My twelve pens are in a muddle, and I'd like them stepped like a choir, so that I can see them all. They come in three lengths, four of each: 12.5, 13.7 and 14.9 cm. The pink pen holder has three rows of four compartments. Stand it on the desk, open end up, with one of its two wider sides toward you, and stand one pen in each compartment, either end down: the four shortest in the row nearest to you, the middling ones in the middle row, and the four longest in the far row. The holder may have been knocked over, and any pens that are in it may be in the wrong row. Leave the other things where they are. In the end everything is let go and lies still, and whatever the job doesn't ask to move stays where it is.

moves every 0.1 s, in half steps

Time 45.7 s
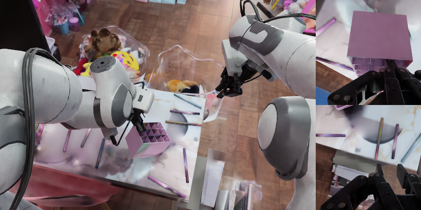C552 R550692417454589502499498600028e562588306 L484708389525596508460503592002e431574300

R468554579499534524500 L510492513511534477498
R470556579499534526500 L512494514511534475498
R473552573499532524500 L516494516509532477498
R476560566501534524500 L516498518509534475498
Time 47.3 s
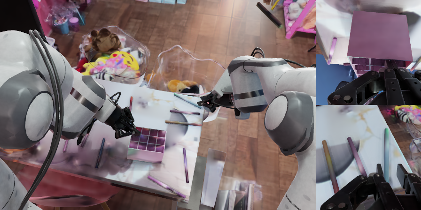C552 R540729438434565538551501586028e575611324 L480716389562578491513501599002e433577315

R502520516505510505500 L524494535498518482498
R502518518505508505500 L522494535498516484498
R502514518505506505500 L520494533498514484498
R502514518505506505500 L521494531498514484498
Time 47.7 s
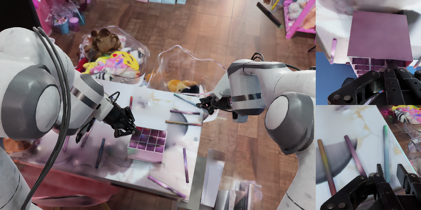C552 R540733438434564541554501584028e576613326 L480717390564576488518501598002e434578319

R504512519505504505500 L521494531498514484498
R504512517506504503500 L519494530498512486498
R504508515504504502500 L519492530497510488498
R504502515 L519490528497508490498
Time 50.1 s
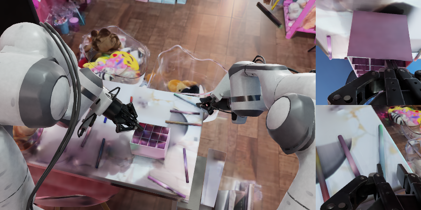C552 R540735441434562544556501583028e577616327 L483716394569570483524500597002e435581326

L498516498501500506498
L498520500501500508498
L498524502503500508498
L498524504503500508498
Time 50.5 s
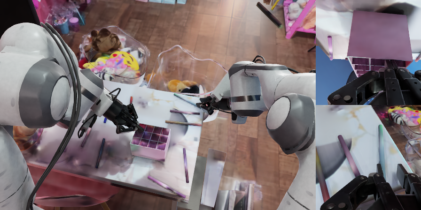C552 R540735441434562544556501583028e577616327 L483717393569571482524500597002e435581326

L498522504503498508498
L497520506503498506498
L497520506503498506498
R498508498 L497518506501498506498
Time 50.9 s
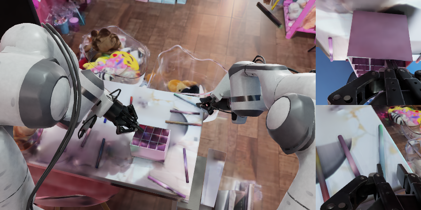C552 R540735441434562544556501583028e577616327 L483718393568571483524500597002e435581326

R497514494 L499518508501500506498
R497520494 L499516506502500504514
R495524491 L501514506502500504513
R495524491 L502514504502500504511
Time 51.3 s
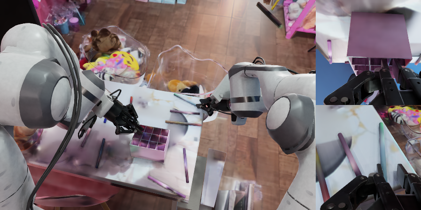C552 R540736440434562544556501583028e577617327 L482719394567573484524500597015e436581326

R495522493 L502512502
R495518495500500500494 L500502502
R496514498500500500494 L498492504
R496512498500500500492 L491476505
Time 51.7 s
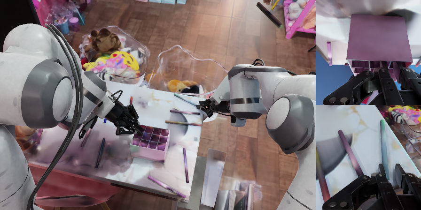C552 R540738440434562544556500583022e578618327 L483720394566573484524500597016e436581326

R496514498 L485462506500498502500
R496512498500500500479 L475454509499492508500
R496512498500500500481 L465450508498488514500
R497512496500500500485 L455458509499478524500
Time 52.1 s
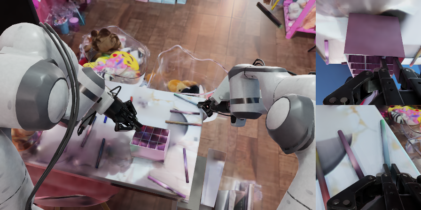C552 R540738440435562544556500583009e578618327 L480716397564576487520500598016e435580323

R495512495500500500491 L447468504500472530500
R497512496500500500491 L444480497502468536505
R497510496500500500491 L444484493501466538505
R497504494 L442488495499464538506
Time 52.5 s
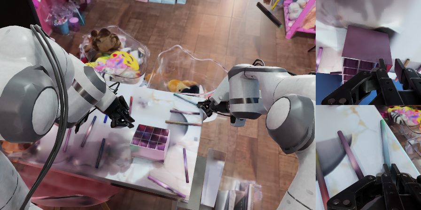C552 R540738440435561544556500583009e578618327 L473715400550586498504500600021e433577317

R497496494498498498491 L440490497497462538500
R497476492495492493491 L433494502493462539500
R497458490491484487491 L429496504491462539500
R496434485487474476491 L427498507489462539500
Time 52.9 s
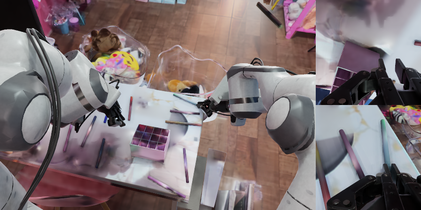C552 R540737439435563541552498585009e577616327 L464716402531595503485502599022e432576314

R494414483483468470492 L424500511487462539500
R492396481482466464492 L418502512487460539506
R491388477482464462492 L413504518487460539506
R488388466483464460492 L411506524487460539505
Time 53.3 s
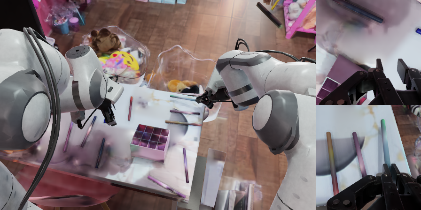C552 R537726438440576526535496593009e568609325 L454717404512599503467502594029e432577314

R487390456485464458492 L409510523485460539500
R488394448485466458492 L409514523479460538500
R489396442487466456492 L407516523475460539500
R496422451490478469492 L427510517480470530500
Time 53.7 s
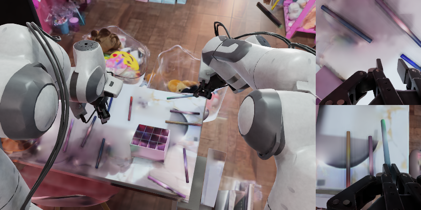C552 R533713434452587513516494599009e559600321 L444719407496600496450501586029e433578319

R496424447492478467492 L425512519478470530500
R495428439492476465492 L419512517474468531500
R491428426495470459492 L409512519468464534500
R481424419499470456492 L404514525467462536500
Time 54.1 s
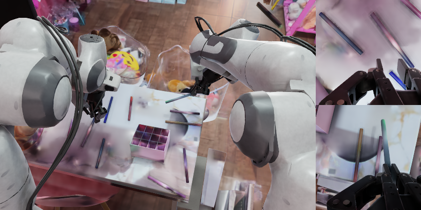C552 R530706429465594506499493600009e553594315 L436721409486598484437504577029e436582327

R476426413503468454492 L402514529465460538500
R475428406507468455492 L400516528465460538500
R477432405509470455492 L402516529465460538500
R481434405511470455491 L404514527465462538500
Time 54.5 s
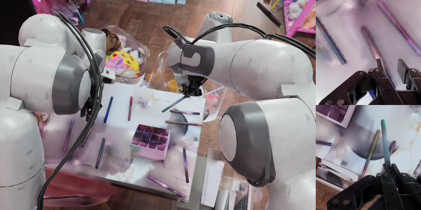C552 R522698419484599505478491597009e547587306 L426724412477591466422504563029e440590339

R485436408513470455491 L415514524461462536500
R485436410515470458491 L425512521460462533500
R484438414517470458491 L437514519458460529500
R484438415517470458491 L450516516459458525500
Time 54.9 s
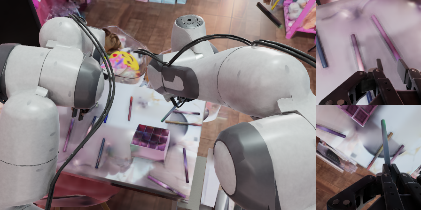C552 R516692408503599510457492590009e542580295 L417727414473580447412502548029e443603352

R484444417521470460491 L456518515459458521500
R483448421525470463491 L460520513459460519500
R487456426530470465491 L462524514466466516500
R488462430532468468491 L464528514472472515500
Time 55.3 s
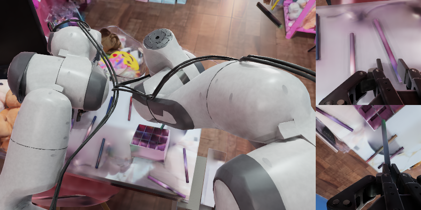C552 R510687399517596523439492579009e540576283 L414731415478568430405502532029e441619363

R490468430534468470491 L471524511480480512500
R490470432536468472491 L477516507485486508500
R491470437535470474491 L483502504489490505500
R495468443533474478491 L488488503492492503500
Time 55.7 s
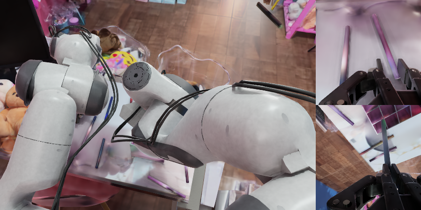C552 R505687391523588541424490564009e540574273 L412736417479563425404501528029e440629368

R500468452528480481491 L490486501496494503500
R505468462524484483492 L488486497496494503500
R506468470522488486492 L489486495496492503500
R507470477520490488492 L489484493494492503500
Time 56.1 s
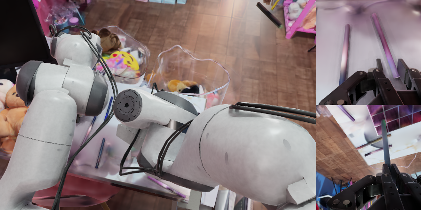C552 R502686385524582551417490554009e540574266 L412736417479563425404500527029e439630368

R506472481519492490492 L489486493496494502500
R508472485517494492492 L490490497
R510472485517494492492 L494494497
R510472487517494492492 L500496498
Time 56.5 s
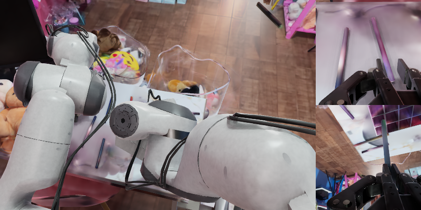C552 R501685383524579556413491549009e539573262 L410735417481562424403500524029e438631369

R511472491515496494492
R515474496513500495492
R516474500510502497492
R518474502510504499492
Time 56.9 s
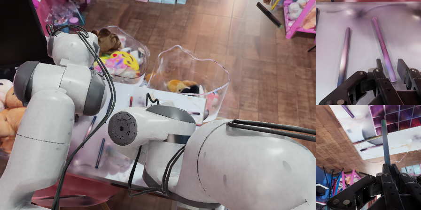C552 R500685381524578558412492547009e539573261 L411735417481562424403501524029e438631369

R518476504510504499492 L496498500
R518476504510504499492 L496498500
R516478502508502499492 L496498500
R512484501 L496498500
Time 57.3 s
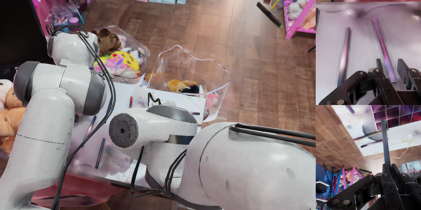C552 R502683382525575561412490547009e540573259 L411735417481562424403501524029e438631369

R508490501 L496498500
R504498500 L496498500
L496498500
R498504502
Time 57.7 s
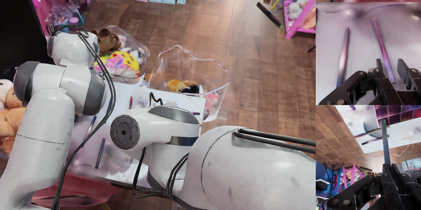C552 R503682382525575562413490547009e540573257 L410735417481562424403500525029e438631369

R496504502
R496504502
R498504502
R498504502
R498504502
R498504502
R498502502
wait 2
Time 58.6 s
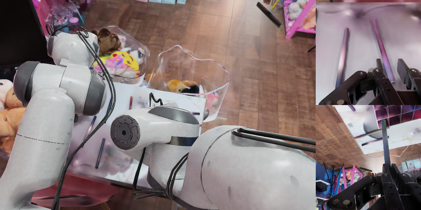C552 R503682382525575562412490547009e540573257 L410735417480562424403500525029e438631369

hold
hold
R498498504
hold
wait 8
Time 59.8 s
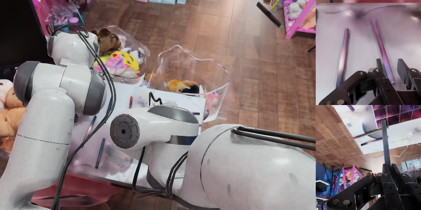C552 R502682382525575562412490547009e540573258 L410734416480561424403500525029e438631369

R502506498
R504512498
R504522500500502498492
R506532501
R504538500
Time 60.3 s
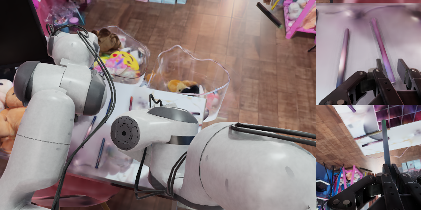C552 R503685382525575561412491547009e539573260 L410734416480561424403500525029e438631369

R502540500
R500538500
R498538502
R496540503
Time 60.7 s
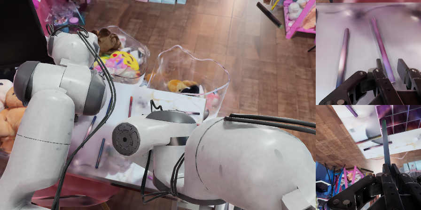C552 R504690382526575561413492548009e539574264 L410734416480562424403500525029e438631369

R493544505
R493554505
R493560507
R493564507
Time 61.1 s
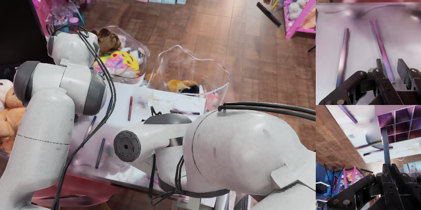C552 R504698382526575561412491547009e538574271 L410735417480562424403500525029e438631369

R493564507
R493556507 L500506500
R495548507 L498512500
R495532505 L496516502
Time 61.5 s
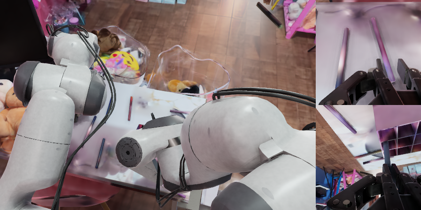C552 R503706382525575561412491547009e538576279 L410735416480562424403500525029e438631369

R497520506 L496520502498502500500
R498510504 L498522502
R500502504 L498524504
R500500502504500498515 L498524504
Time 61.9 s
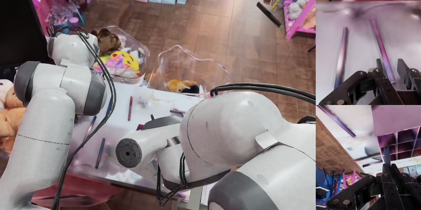C552 R503708383525576560412491548009e538576282 L410736416480562424403500526029e438631369

R500498502504500498515 L498522504
R500494498504502498514 L499518506500500500494
R500490496502502498506 L499516506500500500494
R497474490 L499514506500500500473
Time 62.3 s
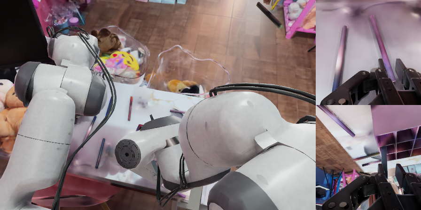C552 R502708383525575561412491547024e537576282 L410737416480562424403500526022e438632369

R496460483 L499512506500500500477
R500444482500504500500 L499512506500500500480
R504432480496504500500 L499508506500500500490
R514436486489510505500 L499508506500500500491
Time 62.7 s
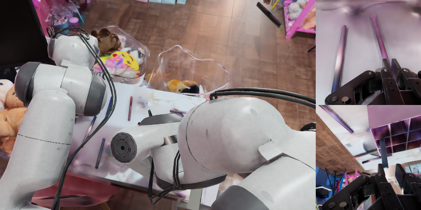C552 R501702383526576559414491551024e537575277 L410737416480562424403500526010e438632369

R521444490481514510500 L499508506500500500491
R530458500474520517500 L502500504
R533470510469524521500 L502492504
R534478520469526524500 L504466502508494499491
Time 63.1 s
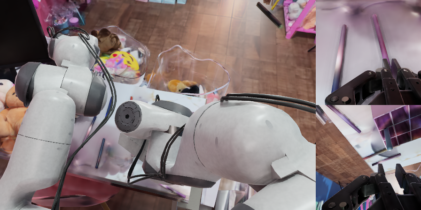C552 R505696384526585545422491562024e539574273 L410737417480562424403500526010e438631369

R533484526467526526500 L506442501517490496491
R535492528469526526500 L512414497527484495491
R532498532471524527500 L520390488535476492491
R523504525475518521500 L525394477531476494491
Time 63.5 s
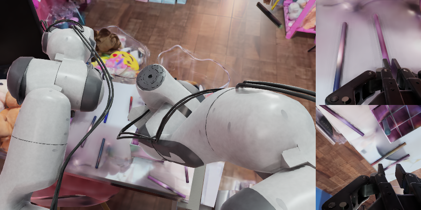C552 R511694388519594529433490574024e540575275 L409730421483571431403499523010e437623365

R523506525477518521500 L537392464531474492491
R523506525477518521500 L548398455533474494491
R521504525477518521500 L552410452531474496491
R523502527477518521500 L559408449531474496491
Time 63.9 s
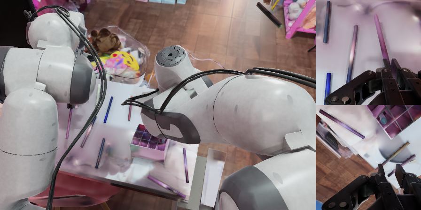C552 R515695392511598518443491581024e541576281 L413717421490581442401499515010e436606356

R523504529477518521500 L563406447533472496491
R523504527479518522500 L562410449533474496491
R523510529479518526500 L569412446535472496491
R524516531479520528500 L575416443537472496491
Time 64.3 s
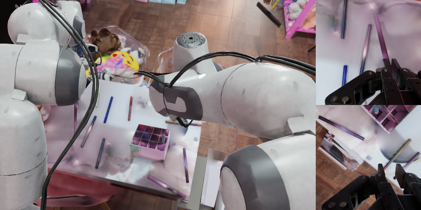C552 R519695396503599510451493587024e543577286 L419706420494588454400497507010e436593344

R521518529481518526500 L571426442533474496491
R522528531483518528500 L578434439535474496491
R521538531484518530500 L580440439534472498491
R517538526485516528500 L574450440532474500491
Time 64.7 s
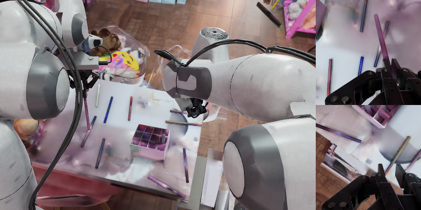C552 R524700401488599502463494593024e546580294 L432696417499596472400498495010e433582327

R519544528486518531500 L576452439532476502491
R519546530486520531500 L578452439534476504491
R517542530488518529500 L571456442532476504491
R519544530488518531500 L575456443534476502491
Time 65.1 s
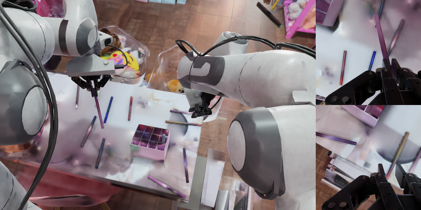C552 R529707405475597499475494597024e550584302 L443690413498599487401497486010e429576313

R518546532488520533500 L575454443536476502491
R517540530488518531500 L567458446532476502491
R516544532488520533500 L571460444534476502491
R514548532490522537500 L575464447538474505491
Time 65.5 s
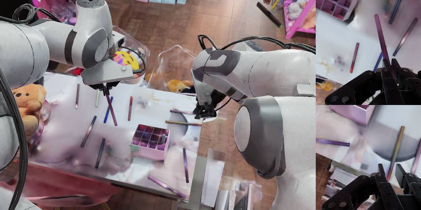C552 R533714409461592498487497599024e554589310 L455683410495600504403497477010e425574301

R509538527492516531500 L558474453532476502491
R505542525494518536500 L562480451534474504491
R501544524495522540500 L562484453537472508491
R497546522497524542500 L564488455539470511491
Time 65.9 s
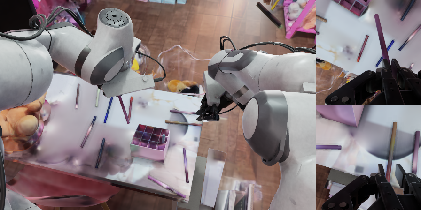C552 R536722412446584501499498600024e560595316 L466680406489597521406496467010e424573293

R500546518499522538500 L562490457539472511491
R498538516500518532500 L546492465533474508491
R494530515499514526500 L530494471530478506491
R490522515500510520500 L517494480524480503492
